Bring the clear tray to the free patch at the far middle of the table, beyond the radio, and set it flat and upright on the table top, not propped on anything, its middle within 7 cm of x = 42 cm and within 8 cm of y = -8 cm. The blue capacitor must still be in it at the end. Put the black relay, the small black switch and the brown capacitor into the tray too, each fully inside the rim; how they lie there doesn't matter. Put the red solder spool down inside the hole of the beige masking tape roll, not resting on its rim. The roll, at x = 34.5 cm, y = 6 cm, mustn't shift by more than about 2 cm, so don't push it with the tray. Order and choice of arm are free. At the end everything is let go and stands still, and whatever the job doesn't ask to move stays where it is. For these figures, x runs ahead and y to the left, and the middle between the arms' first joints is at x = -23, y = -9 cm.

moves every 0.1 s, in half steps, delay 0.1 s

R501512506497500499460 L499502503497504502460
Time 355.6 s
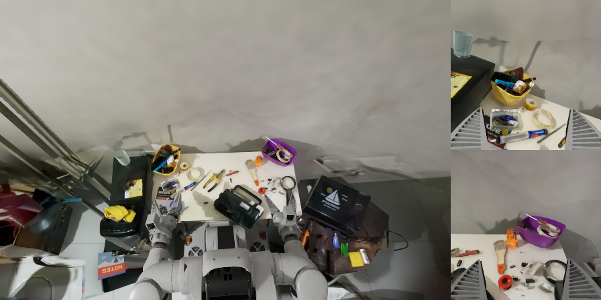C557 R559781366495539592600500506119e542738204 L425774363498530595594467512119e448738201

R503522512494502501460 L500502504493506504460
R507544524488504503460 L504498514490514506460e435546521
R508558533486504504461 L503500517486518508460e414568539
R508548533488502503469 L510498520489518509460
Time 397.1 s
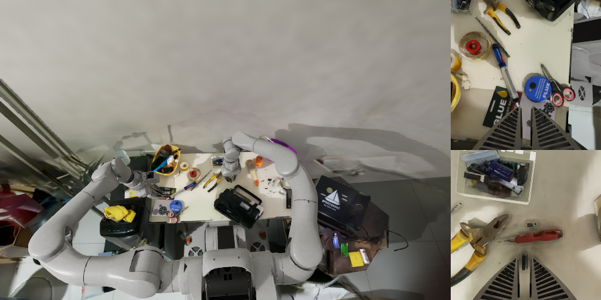C557 R503820404497600499598504517017e560707356 L414792374535594503516497401013e369676294

R501506502
hold
hold
hold
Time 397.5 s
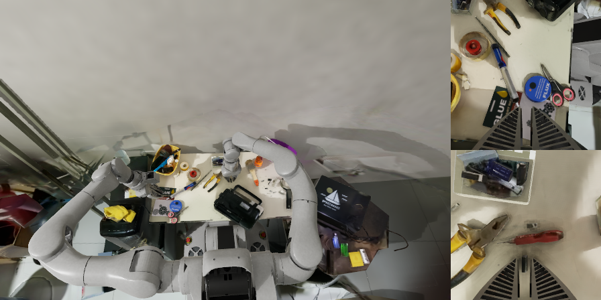C557 R503821404497600499598504517017e559708356 L414792374535594503516497401013e369676294

hold
R500502500
hold
R500502500500500500491
R500502500500500500491
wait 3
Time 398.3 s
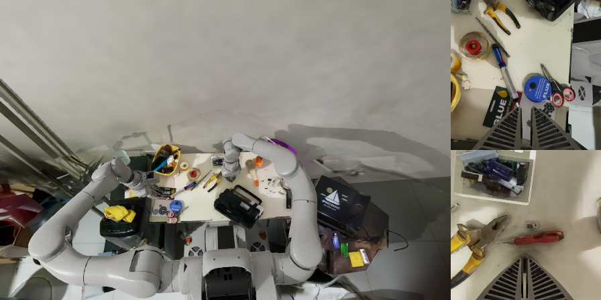C557 R503822404497600499598504517006e559708356 L414792374535594503516497401013e369676294

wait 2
R500488500
R500476500
R488460519507502503500
R475450539513504506500
R460456557518508510500
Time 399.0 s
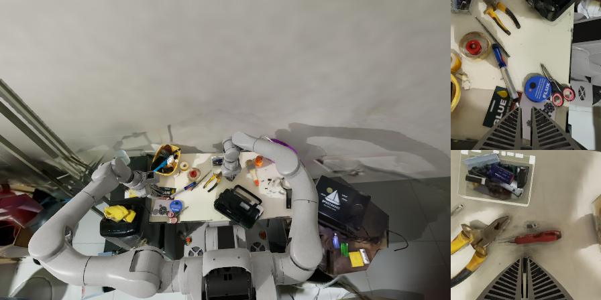C557 R502818405496600501599504517006e560706356 L414792374535594503516497401013e369676294

R456468567518508510500
R458478561515508509500
R456484562515506509500
R454490563515506509500
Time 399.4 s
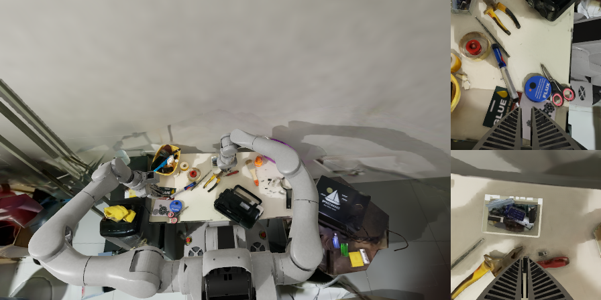C557 R495813417490599512599508512006e559705356 L414792374535594503516497401013e369676294

R456492558515508509500e483530499
R455498553515508509500e485534498
R469510545511508507500
R470508539510506505500
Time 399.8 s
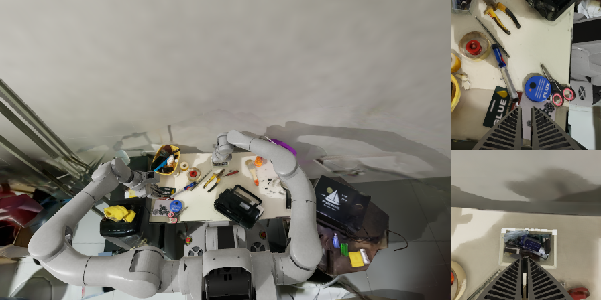C557 R487812429486596523599512509006e556709356 L414792374535594503516497401013e369676294

R470500532509504506500
R481498519505502504500
R486502516505502504500
R484506517505502504500
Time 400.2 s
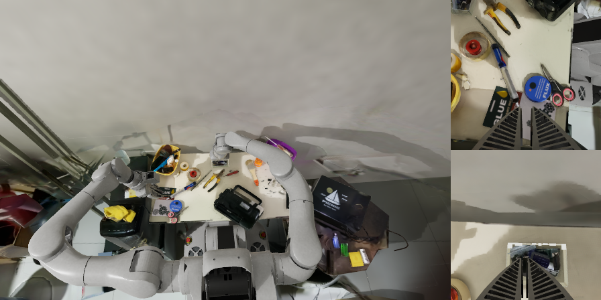C557 R483814435484594529599515507006e553712356 L414792374535594503516497401013e369676294

R485508514
R487508510504502502500
R490506506e498516497
R495506503
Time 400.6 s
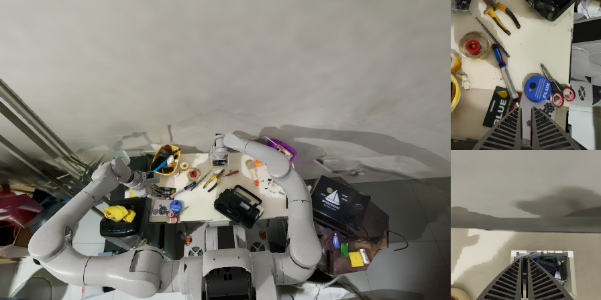C557 R481815437483593532598516507006e551713355 L414792374535594503516497401013e369676294

R500510500
R502510499
R497508499
R497506499
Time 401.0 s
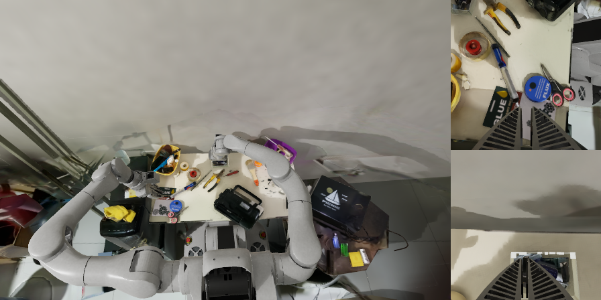C557 R481817437483593532598516506006e551716355 L414792374535594503516497401013e369676294

hold
hold
hold
hold
R500498500500500500508
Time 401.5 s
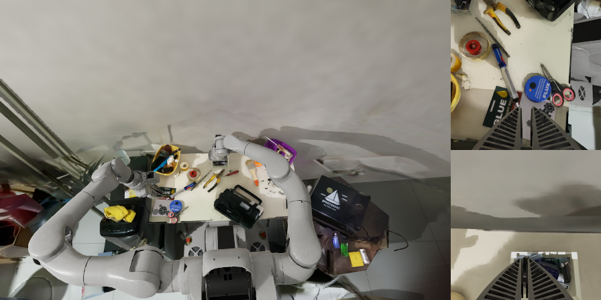C557 R481818437482593532598516506006e551716355 L414792374535594503516497401013e369676294

R500496500500500500508
R499488498500500500505
R501478497
R505456490498498497500
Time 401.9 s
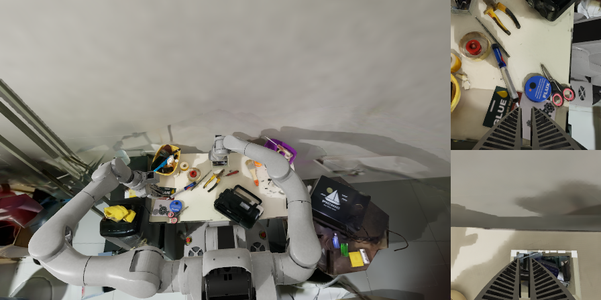C557 R481818436483593531598516507012e551715355 L414792374535594503516497401013e369676294

R507438481497498495500
R518438468496496493500
R529448459495496491500
R530458461495496491500
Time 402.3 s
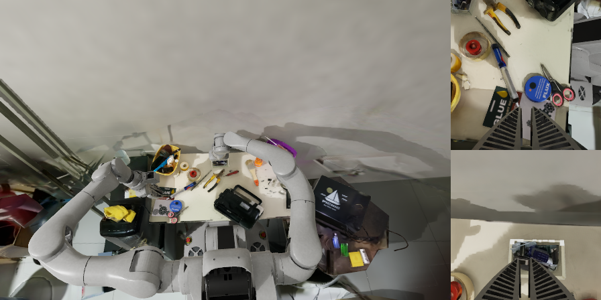C557 R486808429488595527599510509012e555709356 L414792374535594503516497401013e369676294

R514472480
R511478484498498497500
R514478477498498497500
R514478477498498497500
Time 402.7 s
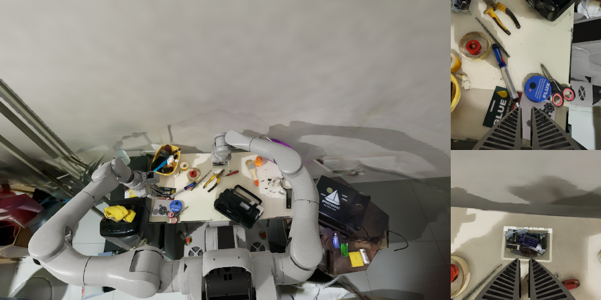C557 R489805425490596525599507511012e559705356 L414792374535594503516497401013e369676294

R513482483498498497500e512466500
R509486492e504468500
R502482496
R501484495500500500500
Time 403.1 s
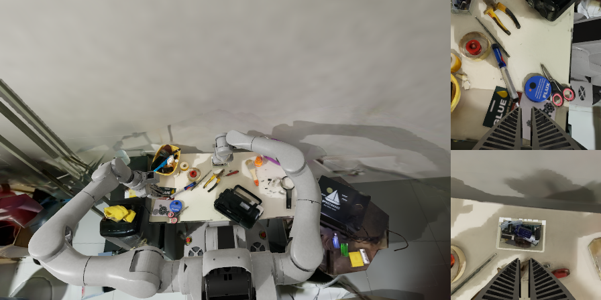C557 R491803422492597524599505512012e561701356 L414792374535594503516497401013e369676294

R506490491
R507490493499500498500
R506492494e497476499
R506492494e497474499
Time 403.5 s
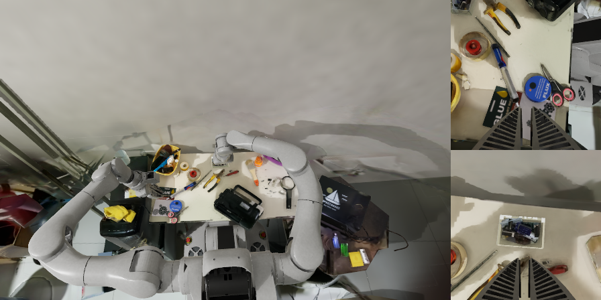C557 R493802419493597523599504513012e562698356 L414792374535594503516497401013e369676294

R501484497502500499500
R499486498
R502492499
R500496500
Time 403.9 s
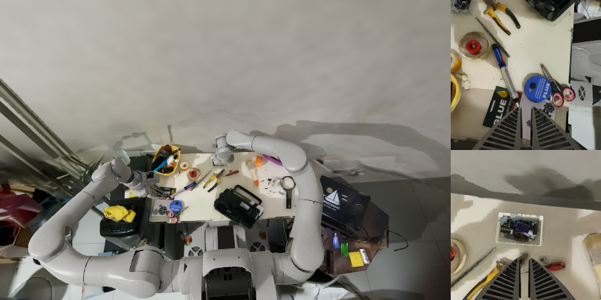C557 R493801419493597523599504513012e562696356 L414792374535594503516497401013e369676294

R501496502
R501496502
R501496502
R501496502
hold
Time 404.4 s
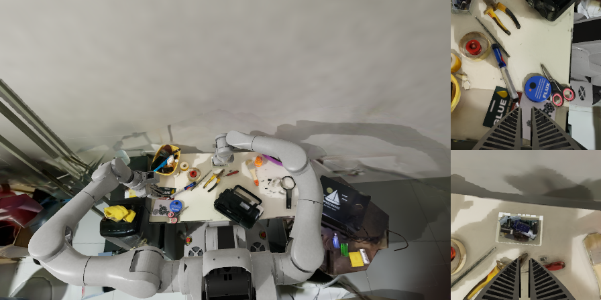C557 R493801419493597523599504513012e562696356 L414792374535594503516497401013e369676294

hold
hold
hold
hold
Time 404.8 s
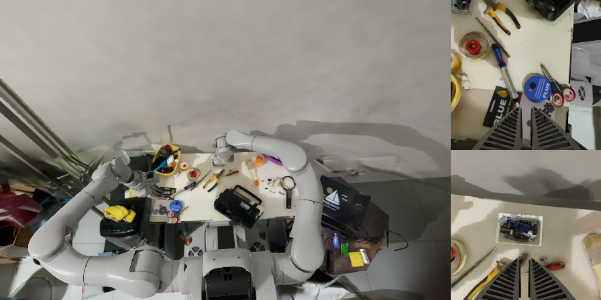C557 R493800419493597523599504513012e562695356 L414792374535594503516497401013e369676294

hold
hold
hold
hold
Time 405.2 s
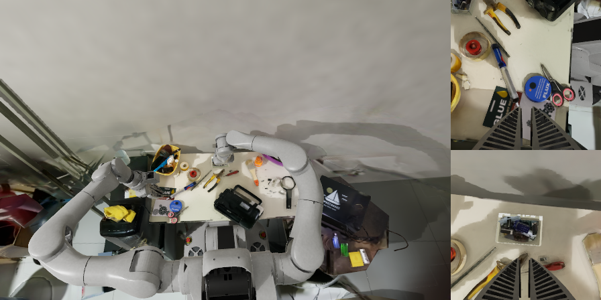C557 R493800419493597523599504513012e562695356 L414792374535594503516497401013e369676294

hold
hold
hold
hold
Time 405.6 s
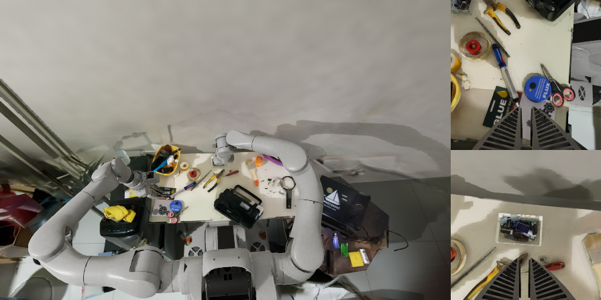C557 R493800419493597523599504513012e562695356 L414792374535594503516497401013e369676294

done
